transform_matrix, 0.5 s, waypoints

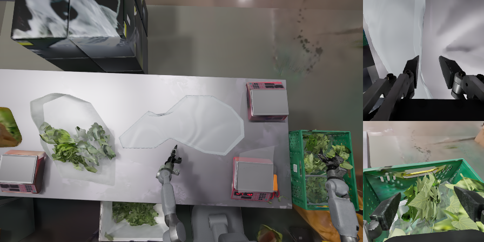R 637 -724 219, 67 -46 -59, -37 -89 28, 87. L 754 368 35, 66 -31 -68, -62 29 -73, 33. Camera 780 316 1458, 13 -1 -99, -9 -100 0
right matrix: 0.648 -0.371 0.665 0.637 -0.032 -0.886 -0.463 -0.724 0.761 0.278 -0.586 0.219; gripper: 0.087
left matrix: -0.423 -0.619 0.662 0.754 -0.906 0.291 -0.308 0.368 -0.002 -0.730 -0.684 0.035; gripper: 0.033

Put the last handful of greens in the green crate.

right gripper: 0.088
left matrix: -0.423 -0.617 0.663 0.707 -0.906 0.291 -0.307 0.390 -0.003 -0.731 -0.682 0.110; gripper: 0.070
